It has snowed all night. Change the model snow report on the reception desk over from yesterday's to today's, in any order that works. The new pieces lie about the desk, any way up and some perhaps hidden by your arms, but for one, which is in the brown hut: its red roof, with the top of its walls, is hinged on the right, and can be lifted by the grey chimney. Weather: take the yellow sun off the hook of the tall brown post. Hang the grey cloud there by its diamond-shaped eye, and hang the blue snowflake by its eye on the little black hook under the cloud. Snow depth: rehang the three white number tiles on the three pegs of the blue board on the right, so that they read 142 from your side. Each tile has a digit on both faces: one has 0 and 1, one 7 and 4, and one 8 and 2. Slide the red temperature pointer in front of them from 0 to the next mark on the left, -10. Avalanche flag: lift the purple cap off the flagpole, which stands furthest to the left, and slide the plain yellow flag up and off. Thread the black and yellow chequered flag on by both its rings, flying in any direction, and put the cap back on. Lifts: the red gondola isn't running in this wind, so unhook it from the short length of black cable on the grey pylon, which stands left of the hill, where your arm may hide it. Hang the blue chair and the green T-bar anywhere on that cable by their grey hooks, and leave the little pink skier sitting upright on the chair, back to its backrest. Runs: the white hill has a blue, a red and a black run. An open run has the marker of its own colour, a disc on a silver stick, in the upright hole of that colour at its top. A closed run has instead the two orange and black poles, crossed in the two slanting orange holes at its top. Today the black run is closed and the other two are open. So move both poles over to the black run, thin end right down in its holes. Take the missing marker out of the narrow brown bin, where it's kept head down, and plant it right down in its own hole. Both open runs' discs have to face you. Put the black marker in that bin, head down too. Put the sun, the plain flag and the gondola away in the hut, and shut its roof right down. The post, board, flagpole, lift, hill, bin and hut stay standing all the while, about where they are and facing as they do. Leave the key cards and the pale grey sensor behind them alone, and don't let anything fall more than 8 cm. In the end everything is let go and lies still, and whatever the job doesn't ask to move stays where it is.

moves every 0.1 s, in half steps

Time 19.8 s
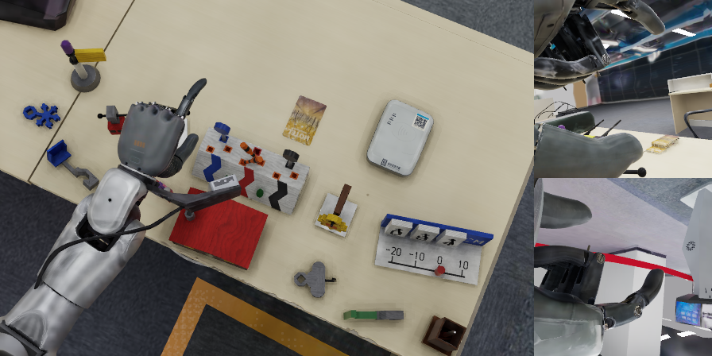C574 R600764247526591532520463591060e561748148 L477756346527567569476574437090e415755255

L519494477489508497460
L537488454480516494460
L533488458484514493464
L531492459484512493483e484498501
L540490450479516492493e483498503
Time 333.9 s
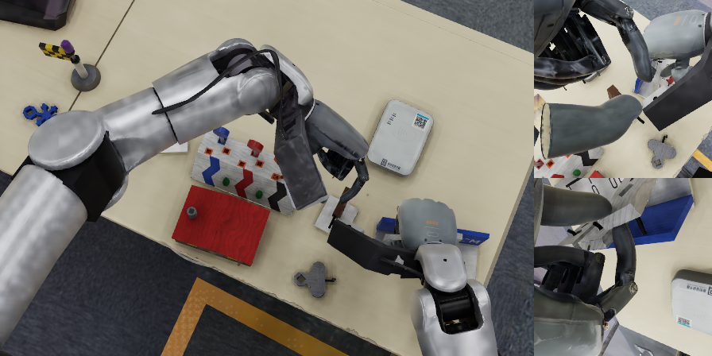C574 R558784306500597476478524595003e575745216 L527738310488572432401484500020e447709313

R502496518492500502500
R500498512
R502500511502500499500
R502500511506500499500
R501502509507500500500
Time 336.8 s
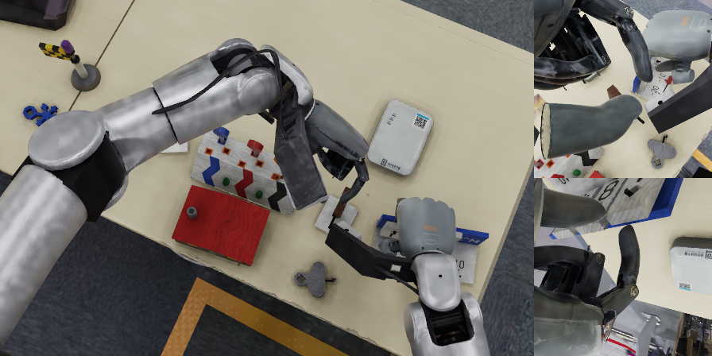C574 R558781309503600497478503598015e575747213 L527738310488572432401484500020e447709313

R504458502
R504472502
R504490502
hold
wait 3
R515500498502506511507
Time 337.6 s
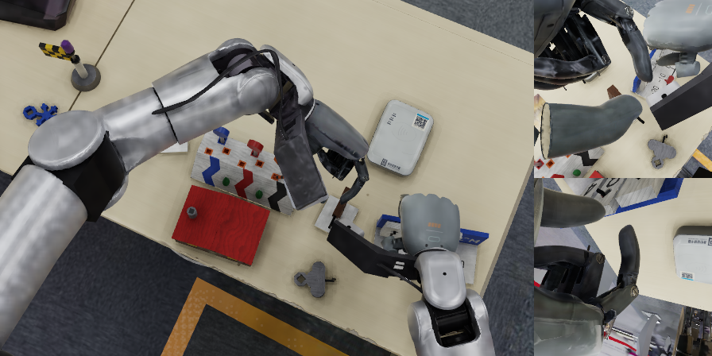C574 R559776309501600498479502598016e576747212 L527738310488572432401484500020e447709313

R528500497502512522507
R534508491501512525500
R531510490503512524500
R519508493501506513500
R515508493500506512500
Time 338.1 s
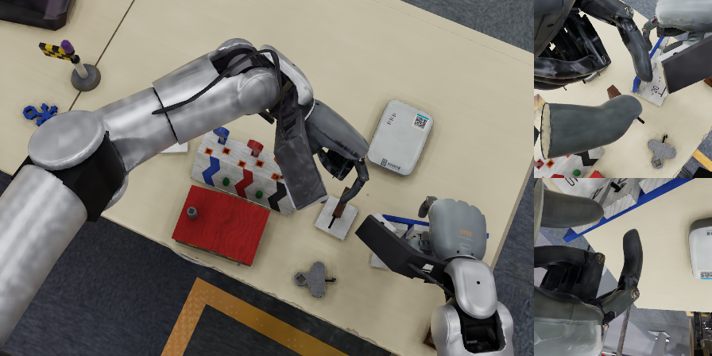C574 R566776308483599502489496599020e577748209 L527738310488572432401484500020e447709313

R518504496501508516500
R520506495501508516500
R510506496501504509500
R507506496501502506500
R510504496502502508500
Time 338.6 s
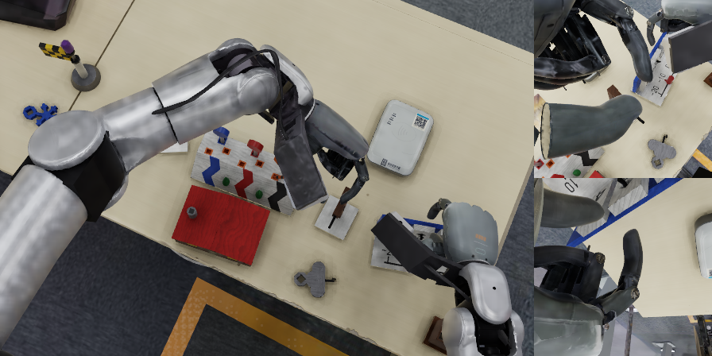C574 R570777307473596504494494600020e577749208 L527738310488572432401484500020e447709313

R511504495501504509500
R510504496500504507500
R510504496500504507500
R510502496500504507500
R507502496
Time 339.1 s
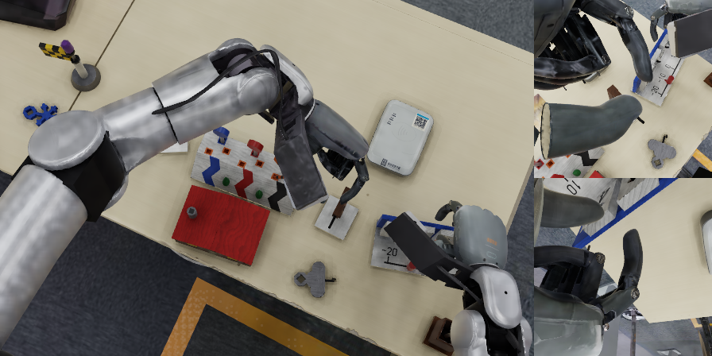C574 R572777307467594506497493600020e577749207 L527738310488572432401484500020e447709313

R502502499
R500502500
hold
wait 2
R496510500501500502500
R491520501
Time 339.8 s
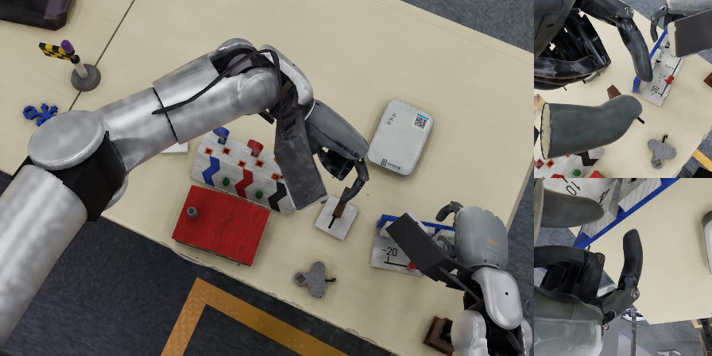C574 R573779307467594506498493600020e577749207 L527738310488572432401484500020e447709313

R488524500
R487524501
R491516501
R491512501
R493512500
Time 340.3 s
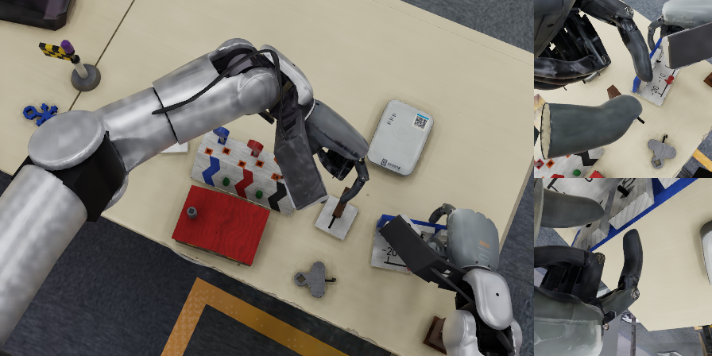C574 R571783307467594506498493600020e575750208 L527738310488572432401484500020e447709313

R493514500
R493512500
R493508500
R498504504500500500492
R500504507500500500492
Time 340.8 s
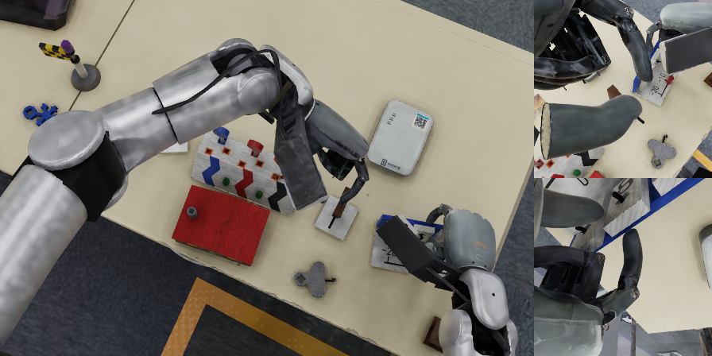C574 R570785308467594507498492600019e574750208 L527738310488572432401484500020e447709313

R499502506
R498500504500498500494
R498500504500498500495
R499500503500500500488
R498500501500500500489
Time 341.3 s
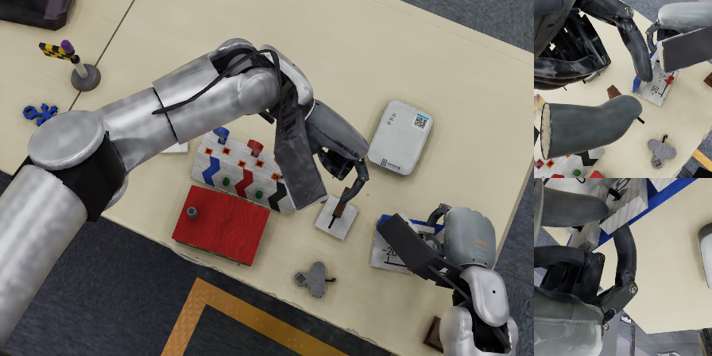C574 R571785308466594506498493600006e574749209 L527738310488572432401484500020e447709313

hold
hold
hold
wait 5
R500498500495494503500
R500496500490486504500
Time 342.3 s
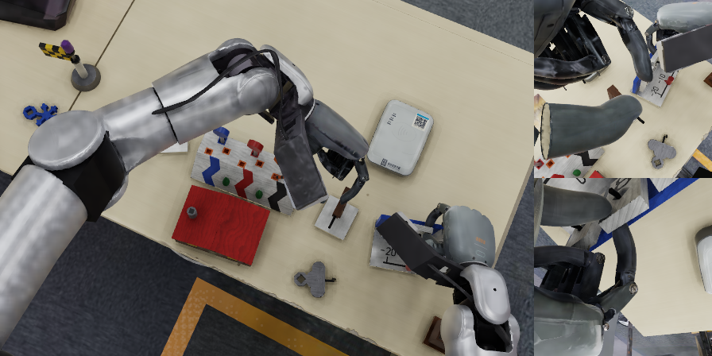C574 R570785308465594503495495600003e575749210 L527738310488572432401484500020e447709313

R503496501486490504500
R506496499483496503500
R505496497483498503500
R505496497483500503500
R504494495482502502500
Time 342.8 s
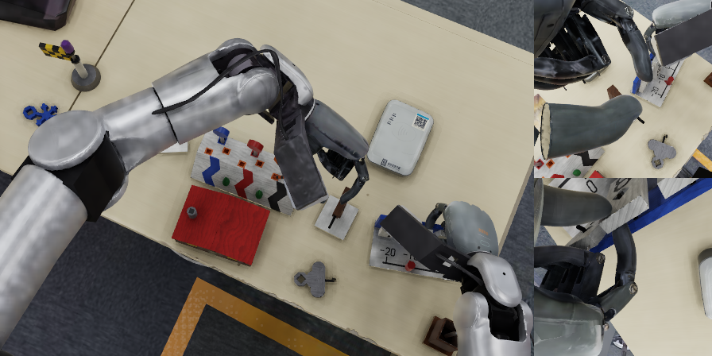C574 R570785307462592487491511599003e577746213 L527738310488572432401484500020e447709313

R500492493482500502500
R501492490494500501500
R501492490
R503498489503502501500
R504500488508502498500
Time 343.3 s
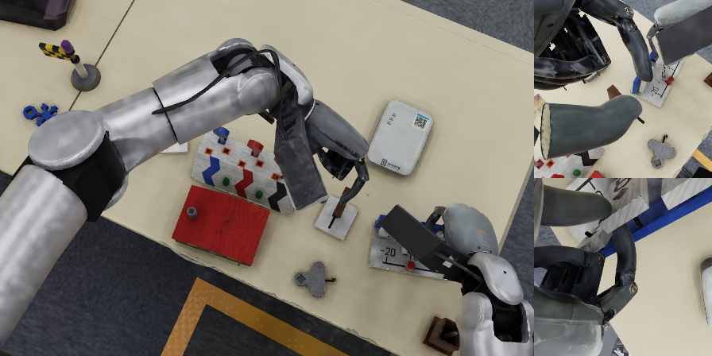C574 R569783305461591484491513599003e577747212 L527738310488572432401484500020e447709313

R504500488514502496500
R503502489511500498500
R502502487511500498500
R503500489517500497500
R503504489511500498500
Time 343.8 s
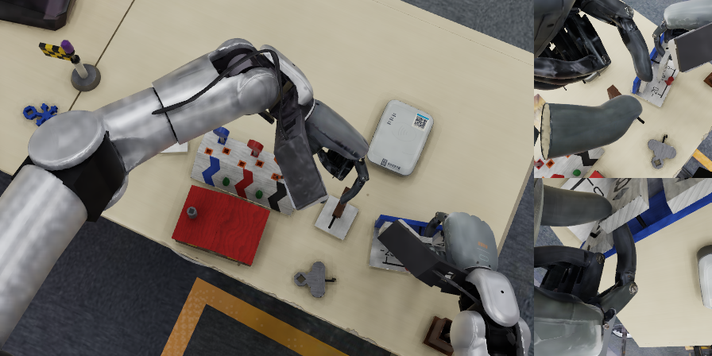C574 R569783303463593495491501600003e577749207 L527738310488572432401484500020e447709313

R502504492
R503498498
R504500500
R504500500
R504500500
R504500500
R504500500
R504500500
R504500500
R503500498
hold
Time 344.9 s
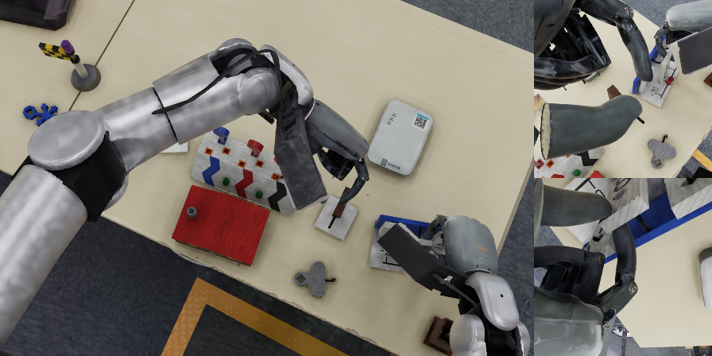C574 R569783303463593496491501600003e577749206 L527738310488572432401484500020e446710313

hold
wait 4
L494500499502486492500
L492500498502474485500
L483506499499470484500
L486506497499468484500
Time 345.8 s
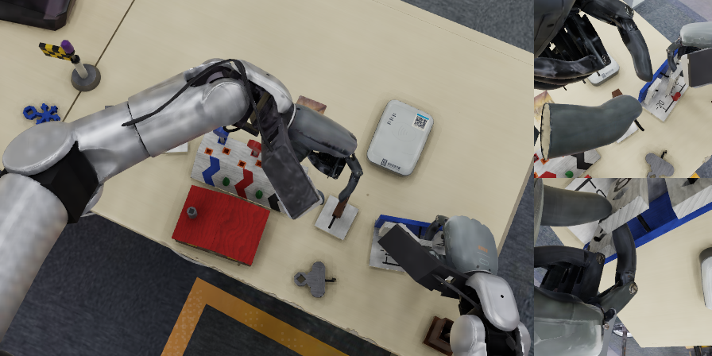C574 R569783303463593496491501600003e578749205 L526738310508574433402494482020e436718312

R519478493 L486506497499472484500
R538456486 L488504496499476487500
R545452482 L491504496500480488500
R532446483507500503500 L491504496500480488500
R518436484512500509500 L490504499500476488500
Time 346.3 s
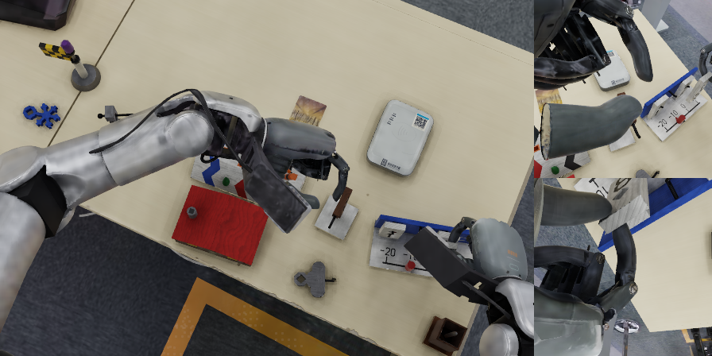C574 R576771299461592499491497600003e582749202 L525738309531572438408506461020e425728307

R509448485510500508500 L490504499501480490500
R481456493512502512500 L489506497500480488500
R458454500519502519500 L489504497501474486500
R459470502515500517500 L491506496499480491500
R454476502514498515500 L491504496499482491500
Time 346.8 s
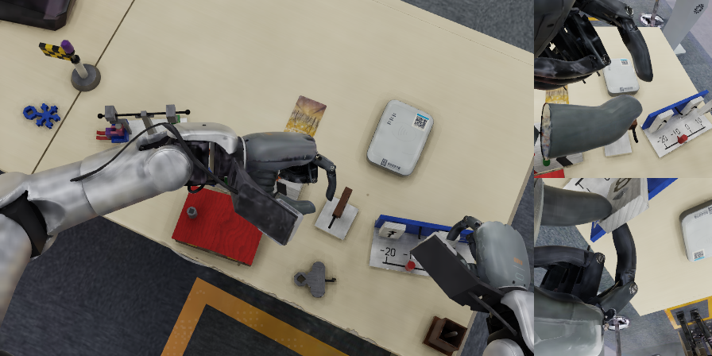C574 R571760298451586511494484598003e580751198 L523739309550568446419516444020e418735301

R442468505519500519500 L491502501502476487500
R449474505515500517500 L491506496501482490500
R448478506515500517500 L491506496501480490500
R441470508519500519500 L490502499502474487500
R447476505515500517500 L491506494498482489500
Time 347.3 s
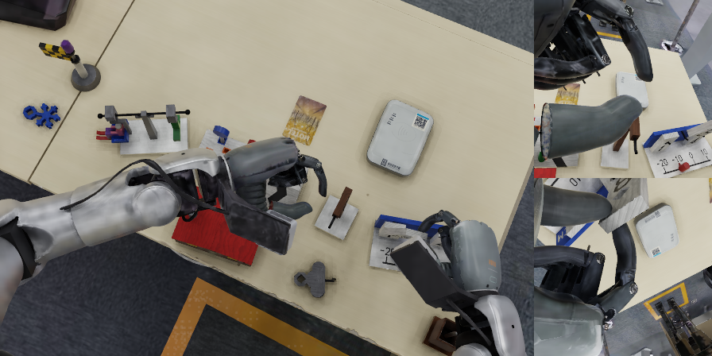C574 R559753300439576524498468595003e571754197 L521739309567562459434525430020e414741293

R447476505515500517500 L492504495498482489500
R439470507519500519500 L492502498501476486500
R448476506515500517500 L494504494499482491500
R449476505515500517500 L494504494499482491500
R449474505515500517500 L493500497502478487500
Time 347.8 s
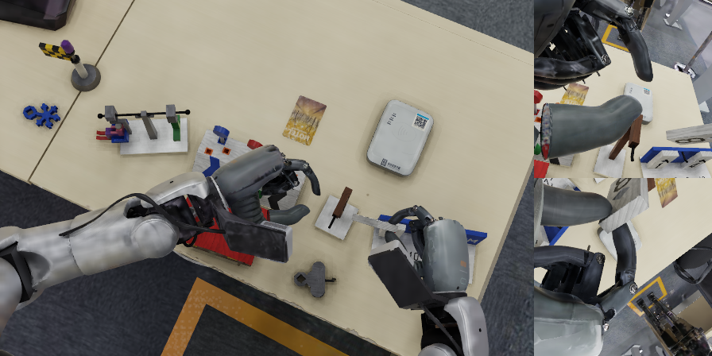C574 R547746301430562535505455589003e562756198 L519739309579555474451532419020e412746285

R449476505514500515500 L494504494498482489500
R470486504508500509500 L495504496499490494500
R474490504507498507500 L496502498500492496500e505512474
R474490504508500509500 L497500499500490496500
R473490502507500507500 L498500497499490494500
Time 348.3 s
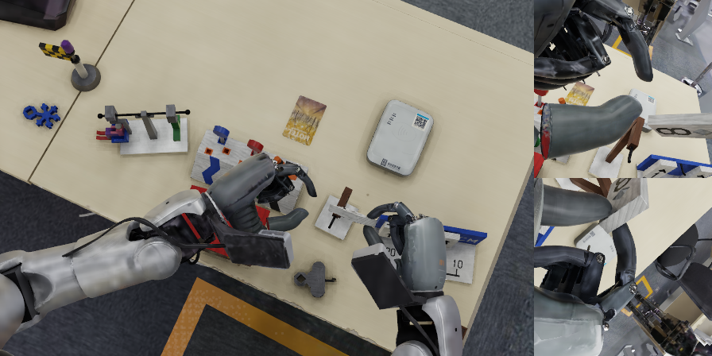C574 R540742302425553540509448585003e555756199 L518740309585550482462534414020e413749278

R478492502504500507500 L497500499500492496500
R482492502504500507500 L497502499501494497500
R482494502505498504500e504500502 L497500499501494497500
R485496502504498502500e509498504
R495496503502500503500 L499502498499496498500
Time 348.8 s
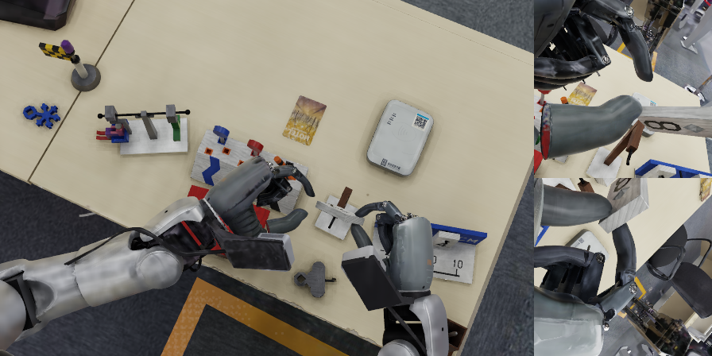C574 R536740303423548542511445583003e554756199 L518740309587548487467535413020e413750275

R492496502 L497500499501496497500
R489496502504500502500 L499502498501496497500
R491498501
R494500501e511500503
R496500500e513500502
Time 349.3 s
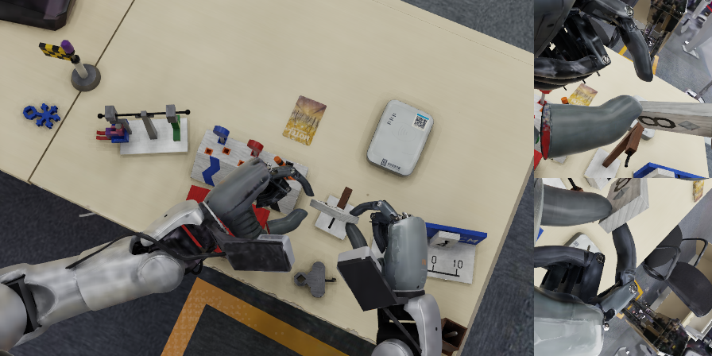C574 R534740303422546543512444582003e554756199 L518740309588547489469536412020e414751274

hold
hold
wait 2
L510504496
L518506496502498499500
L523508495
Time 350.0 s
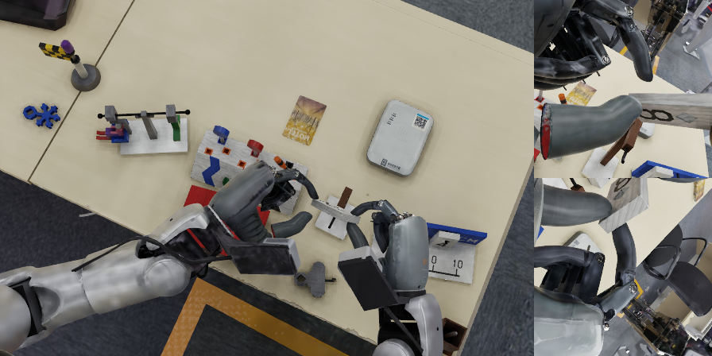C574 R534740303423546543512444582003e555756199 L520741308588547490470537412020e416751273

L521506496501498502500
L515504498
L512504500e517506485
L513506502e517506485
L510506501
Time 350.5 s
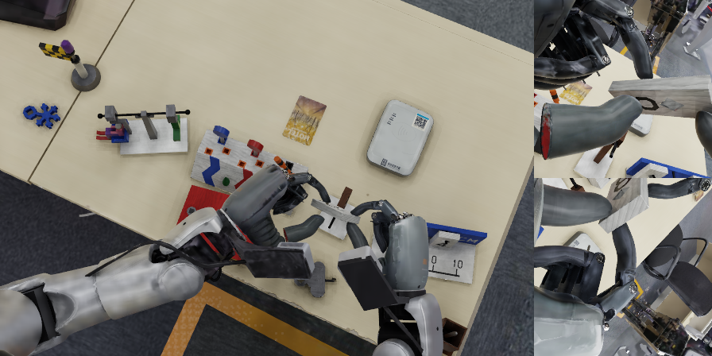C574 R534740303423546543512444582003e555756199 L524743307587548490470537412021e420752271

L510506501
L507502500
L506498501502500499491
L505498504502500499491
L503498505500500500493
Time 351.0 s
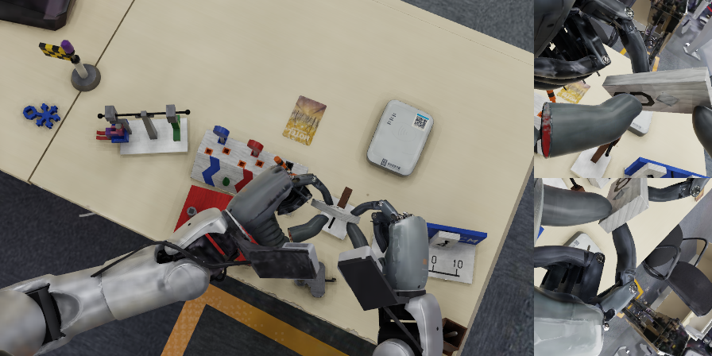C574 R534740303423546543512444582003e555756199 L525743307587548491470537412015e422752271

L502498503
L501498502500500500489
L501498502500500500491
L501500502500500500495
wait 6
R500500500500500500514
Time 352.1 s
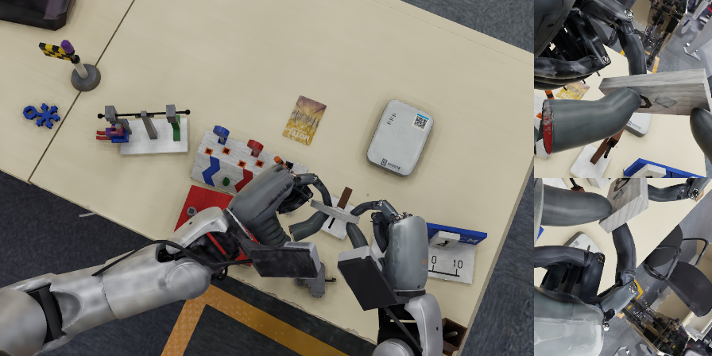C574 R534740303422546543512444582003e555756199 L526743308587548491470537412008e422752271

R500500500498500501514
R497500495498500501519
R494502490500500500513
R505496485500500500507
R517490485e525502487
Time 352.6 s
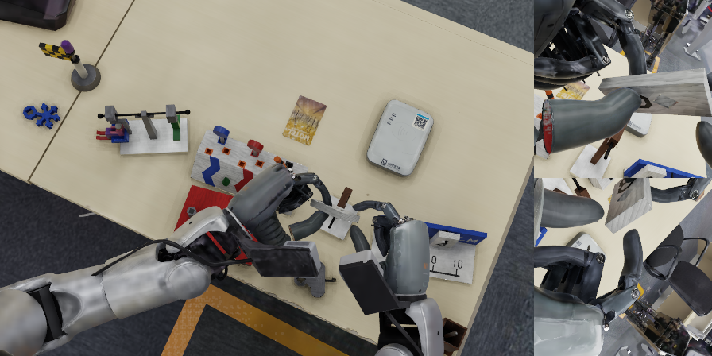C574 R535739301422546543513444582020e555757198 L526743308587548491471537412008e422752271

R520490487e527500490
R512494493
R507494493
R507494493
R509494492
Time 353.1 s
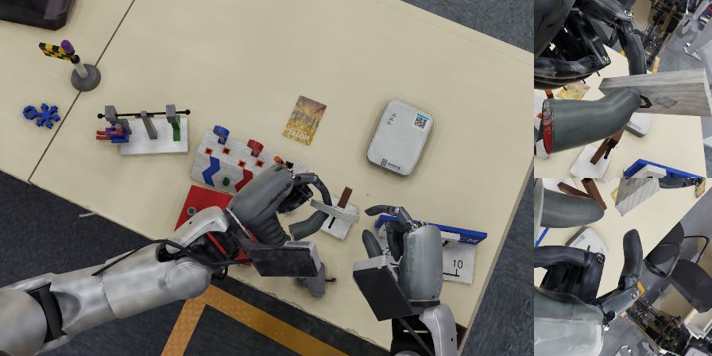C574 R538737299423546543512444582020e559757196 L526743308587548491471537412008e422752271

R507496493
R506496494
R506498494
R506496494
R504498495
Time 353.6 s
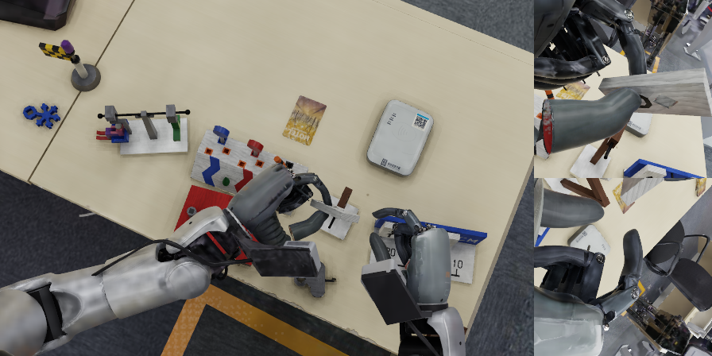C574 R541736298423546543512444582020e561757195 L526743308587548491471537412008e422752271

hold
hold
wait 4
R519522505493500493500
R540542508485502483500
R547544508484502482500
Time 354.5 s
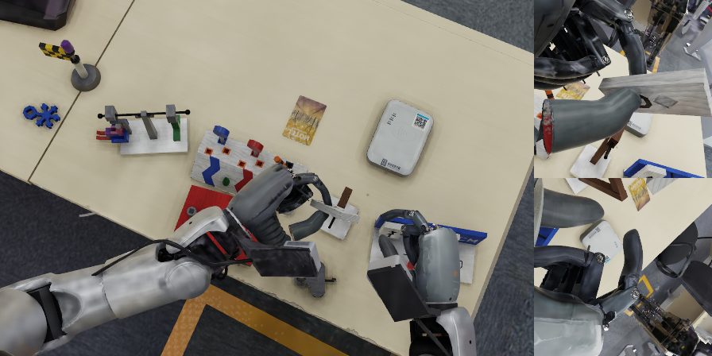C574 R545741299426554540509449586021e564756195 L526743308587548491471537412008e422752271

R547542508484502482500
R553548510483502480500
R550544509484502482500
R550542509484502482500
R553546510483502480500
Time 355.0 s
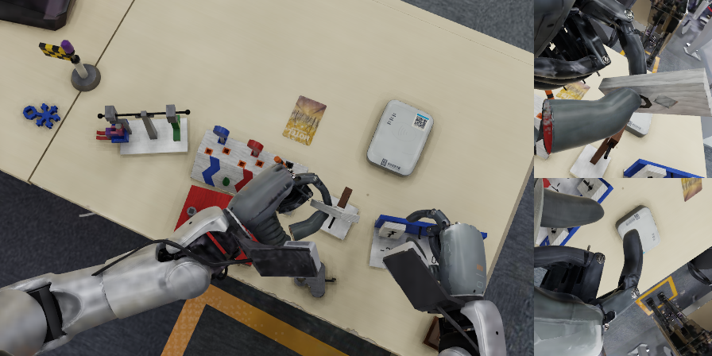C574 R557753300436570531503462592021e573754196 L526743308587548491471537412008e422752271

R550542509486502481500
R548542510486502481500
R550546509483502480500
R547540508485502483500
R547540508485502483500
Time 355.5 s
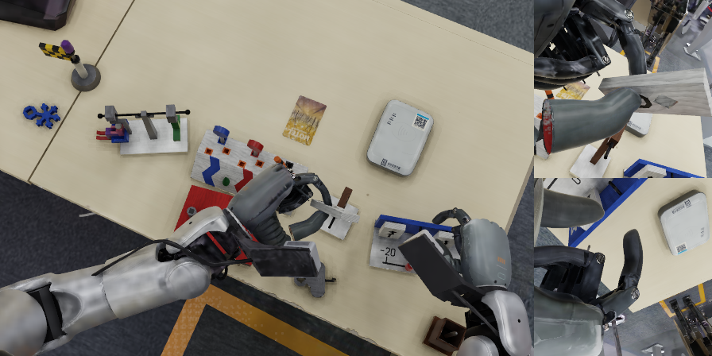C574 R569764302449583521499475597021e579751199 L526743308587548491471537412008e422752271

R548544510484502482500
R546538509485502483500
R528520507491500489500
R522516505494500490500
R522520505492500491500
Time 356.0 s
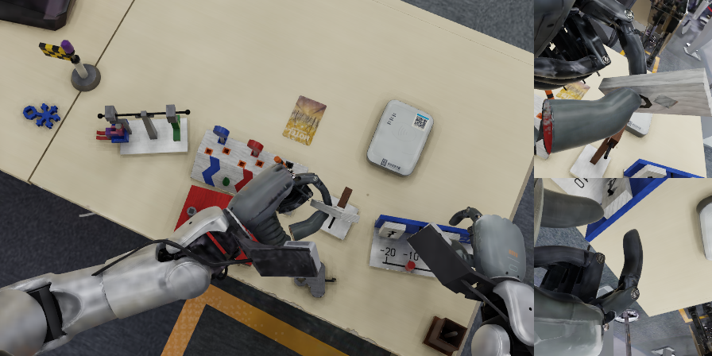C574 R577772304459590512498486599021e583748202 L526743308587548491471537412008e422752271

R522520505493502493500
R519514505496502493500
R515512505497500495500
R512508504497500495500
R509506504
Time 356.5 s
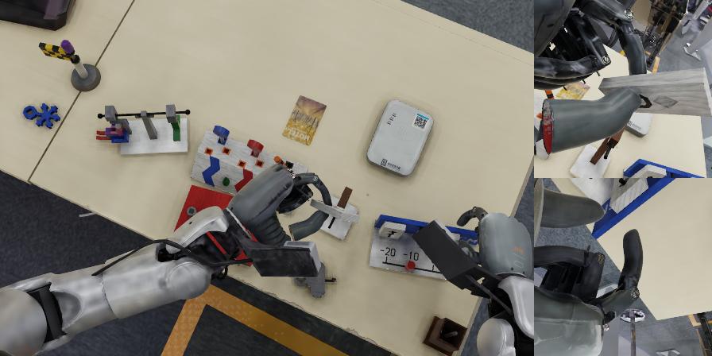C574 R580776304463593509498490599021e584747204 L526743308587548491471537412008e422752271

R509506504498500497500
R508508502495500496500
R508506502
R508506502498500497500
R507504503
